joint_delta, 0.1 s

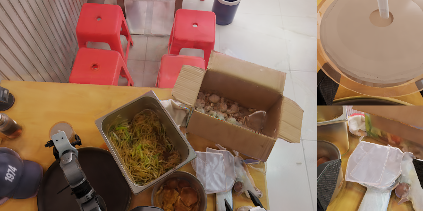R joints 22 -19 -67 -36 30 42 73, 167 -279 169, 89 37 -26, 37 -93 -5, 82. L joints -39 20 39 0 7 71 -7, 358 364 74, 69 41 -60, 52 -86 1, 75. Camera 56 -10 1092, 42 1 -91, 6 -100 1

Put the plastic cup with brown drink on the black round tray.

L501505488453504551499495
